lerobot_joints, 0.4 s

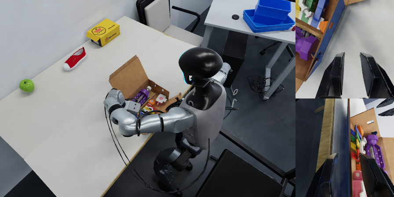R joints -17 -63 80 -34 -38 15 -24, 139 -16 31, 49 82 -30, 51 0 86, 29. L joints -91 70 -89 15 -12 -42 -74, 261 172 90, -18 -13 -98, -46 88 -4, 22. Camera -145 516 958, 37 -46 -81, -78 -63 0
{"right_j1.pos": -16.8, "right_j2.pos": -63.3, "right_j3.pos": 79.8, "right_j4.pos": -34.2, "right_j5.pos": -38.2, "right_j6.pos": 14.6, "right_j7.pos": -23.7, "right_grip.pos": 37, "left_j1.pos": -91.1, "left_j2.pos": 69.7, "left_j3.pos": -89.1, "left_j4.pos": 15.4, "left_j5.pos": -11.5, "left_j6.pos": -42.0, "left_j7.pos": -73.9, "left_grip.pos": 27}

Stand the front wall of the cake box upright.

{"right_j1.pos": -17.6, "right_j2.pos": -62.9, "right_j3.pos": 79.5, "right_j4.pos": -33.2, "right_j5.pos": -37.5, "right_j6.pos": 13.8, "right_j7.pos": -23.9, "right_grip.pos": 0, "left_j1.pos": -86.6, "left_j2.pos": 79.5, "left_j3.pos": -91.4, "left_j4.pos": 8.7, "left_j5.pos": -22.5, "left_j6.pos": -32.7, "left_j7.pos": -73.2, "left_grip.pos": 27}
